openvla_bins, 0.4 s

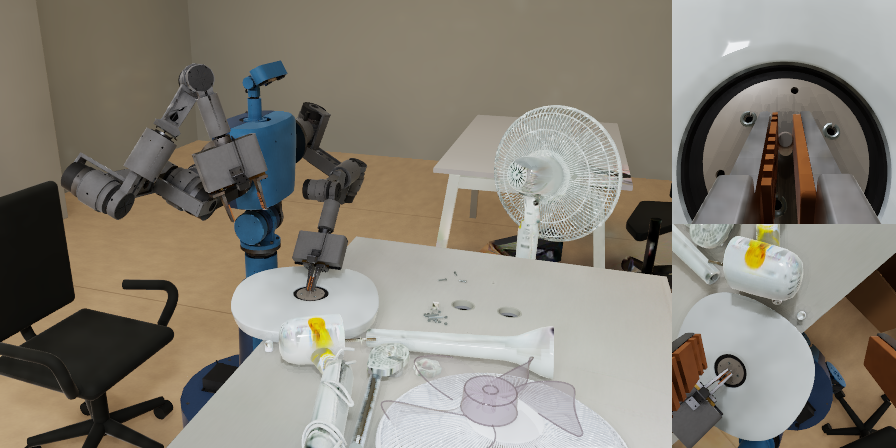R -192 -31 1414, 30 92 26, -87 37 -33, 68. L -68 168 1759, -23 90 -38, -94 -10 32, 6. Camera 826, 0 -94 -34

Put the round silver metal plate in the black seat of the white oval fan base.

128 128 128 128 128 128 255 128 128 128 128 126 128 66
